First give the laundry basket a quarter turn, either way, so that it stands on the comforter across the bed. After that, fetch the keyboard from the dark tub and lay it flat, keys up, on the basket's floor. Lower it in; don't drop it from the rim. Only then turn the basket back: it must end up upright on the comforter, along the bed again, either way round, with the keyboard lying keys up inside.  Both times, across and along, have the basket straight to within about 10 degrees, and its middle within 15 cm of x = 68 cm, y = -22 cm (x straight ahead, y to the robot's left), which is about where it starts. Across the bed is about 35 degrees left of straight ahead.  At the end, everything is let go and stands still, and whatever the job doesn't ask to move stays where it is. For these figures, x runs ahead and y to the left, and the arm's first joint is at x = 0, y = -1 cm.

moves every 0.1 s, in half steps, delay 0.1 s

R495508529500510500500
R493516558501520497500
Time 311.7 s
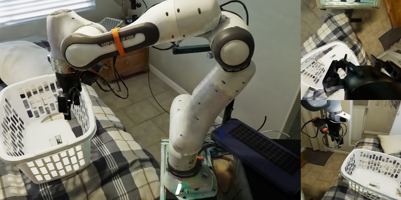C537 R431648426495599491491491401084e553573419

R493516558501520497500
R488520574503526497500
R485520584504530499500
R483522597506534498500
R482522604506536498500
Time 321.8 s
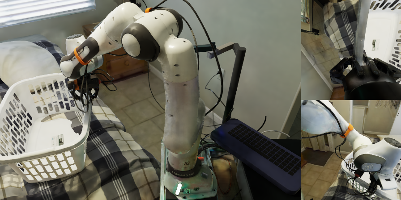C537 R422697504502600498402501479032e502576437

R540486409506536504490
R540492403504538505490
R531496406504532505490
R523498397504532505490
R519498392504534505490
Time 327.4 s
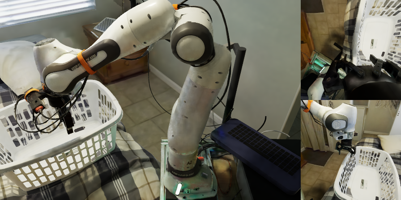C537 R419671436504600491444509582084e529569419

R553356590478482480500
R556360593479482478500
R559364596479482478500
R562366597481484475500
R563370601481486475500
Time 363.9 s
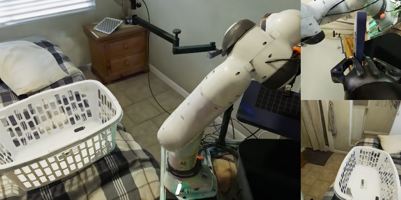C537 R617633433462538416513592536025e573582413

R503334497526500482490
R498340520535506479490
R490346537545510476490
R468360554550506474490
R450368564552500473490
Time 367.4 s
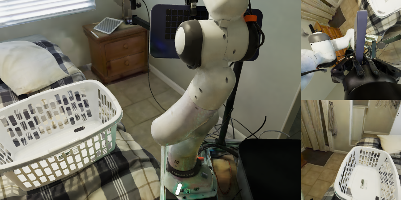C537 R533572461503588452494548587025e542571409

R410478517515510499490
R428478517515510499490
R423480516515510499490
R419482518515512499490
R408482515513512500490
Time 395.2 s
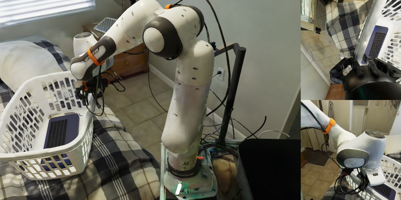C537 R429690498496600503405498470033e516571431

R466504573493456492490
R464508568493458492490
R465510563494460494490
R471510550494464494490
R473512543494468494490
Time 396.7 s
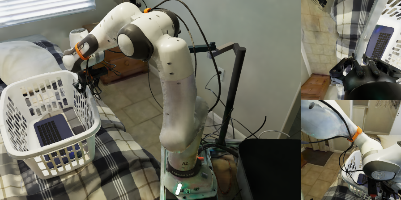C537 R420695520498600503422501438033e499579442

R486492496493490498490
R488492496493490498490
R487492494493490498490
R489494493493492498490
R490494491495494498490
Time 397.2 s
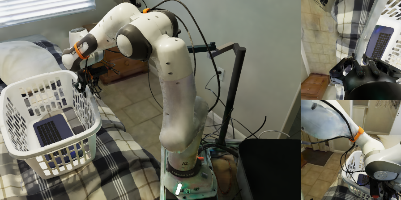C537 R419695521499600502424501435033e498580443

R494494489
R496494489
R498494488
R499494490
R500496494
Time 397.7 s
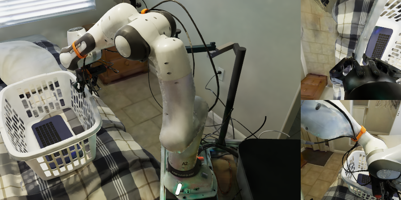C537 R418695521500600500425500433033e496581444

R501496496
R501496496
R501496496
R501494496501502502540
R501494496501502502540
R503478497501502502540
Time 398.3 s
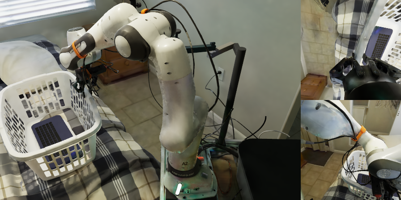C537 R418695520500600500426500433033e496581443

R504464501501502502540
R509442507502504499534
R511426513502504499525
R510402516501504497516
R509384520503504497506
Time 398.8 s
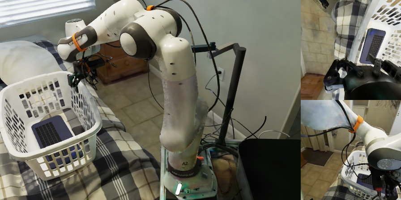C537 R417685517498600499427498432077e501578441

R509384525505506496500
R510390528507506495500
R511436532506506494500
R510476535507506491500
R509510537507508491500
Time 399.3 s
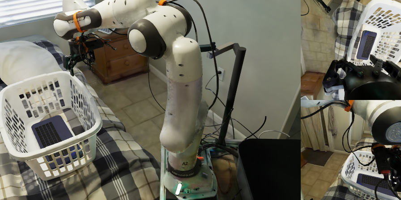C537 R417660515495600497428494431084e507574437

R510524539507508491500
R510526539507508491500
R508526540507508491500
R504524537506508494500
R499516528505506496500
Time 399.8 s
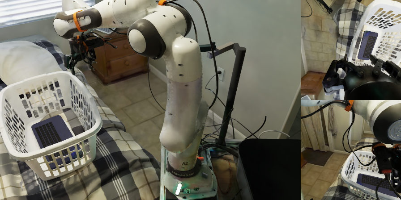C537 R418660516498600498427497432084e507574437

R495506521504504499500
R493498511
R495496504
R498496501
hold
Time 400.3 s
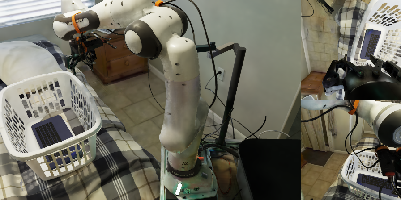C537 R418662520500600500425500434084e505576439

hold
R501500497
R502500495
R502500495
R502500495
R502500495
R502500495
R502500495
R502500495
R502500495
R502500495
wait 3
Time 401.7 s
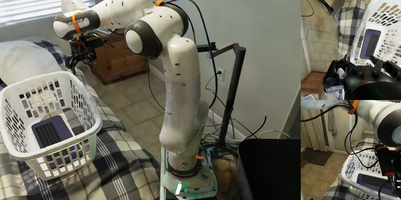C537 R418662520500600500425500434084e505576439

hold
hold
hold
hold
hold
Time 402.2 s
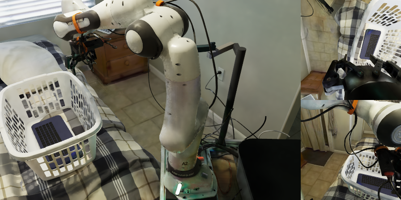C537 R418662520500600500425499434084e505575438

hold
hold
hold
hold
hold
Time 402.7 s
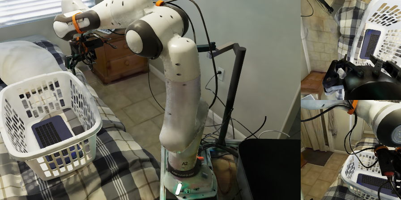C537 R418662520500600500425499434084e505575438

hold
hold
hold
hold
hold
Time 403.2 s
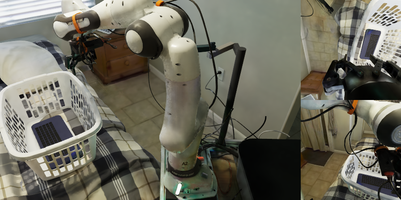C537 R418662520500600500425499434084e505575438

done
